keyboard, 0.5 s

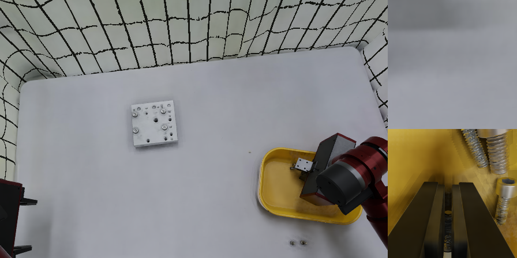R 316 704 96, 0 100 0, 46 0 89, 3. L -322 589 -19, 0 100 0, -5 0 100, 78. Camera 720, 3 95 30, 100 -3 0

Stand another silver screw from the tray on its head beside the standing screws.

R> d1 r21 s3 i3 q7 j1 x3
